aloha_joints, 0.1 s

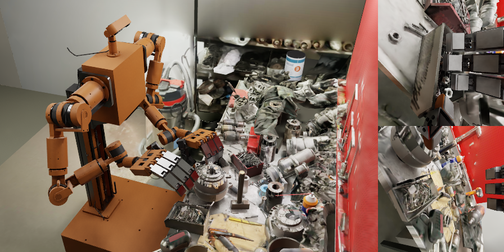R joints 102 -63 -130 -117 -88 70 101, 465 -356 209, 55 25 -80, -37 93 3, 114, tips -129 -32 146, -226 -161 109, -205 -195 105, -177 -220 91. L joints -85 -114 -66 67 -149 -40 1, 487 -99 59, 23 -18 -96, 96 19 19, 13, tips -135 66 122, -122 93 114, -85 106 114, -62 131 103. Camera 915 -1471 1281, -28 78 -56, 94 34 0
[-1.477, -1.988, -1.144, 1.164, -2.599, -0.691, 0.019, 0.11, -0.135, 0.066, 0.122, -0.122, 0.093, 0.114, -0.085, 0.106, 0.114, -0.062, 0.131, 0.103, 1.774, -1.094, -2.270, -2.042, -1.535, 1.215, 1.760, 1.00, -0.129, -0.032, 0.146, -0.226, -0.161, 0.109, -0.205, -0.195, 0.105, -0.177, -0.220, 0.091]

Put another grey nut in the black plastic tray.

[-1.476, -1.987, -1.145, 1.161, -2.600, -0.694, 0.020, 0.10, -0.135, 0.065, 0.123, -0.122, 0.093, 0.114, -0.085, 0.107, 0.114, -0.063, 0.131, 0.103, 1.774, -1.094, -2.270, -2.042, -1.535, 1.215, 1.760, 1.00, -0.130, -0.032, 0.146, -0.225, -0.161, 0.110, -0.204, -0.194, 0.105, -0.176, -0.220, 0.091]
